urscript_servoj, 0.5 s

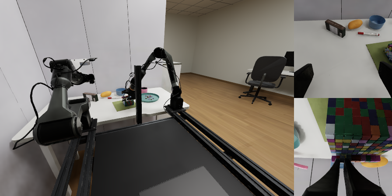R joints 62 111 -50 -88 38 -50, 298 -28 83, 71 8 -70, -12 99 0, 6. L joints 2 3 -29 -5 63 3, 111 288 272, 86 -9 -51, -7 -100 5, 100. Camera -613 165 442, 85 -34 -39, -37 -93 0
servoj([1.0861, 1.9339, -0.8679, -1.5282, 0.6616, -0.8696]) # right
rq_move(239) # right
servoj([0.0359, 0.0508, -0.5091, -0.0923, 1.1016, 0.0499]) # left
rq_move(0) # left

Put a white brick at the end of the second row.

servoj([1.0835, 1.9387, -0.8855, -1.5207, 0.6611, -0.8854]) # right
rq_move(247) # right
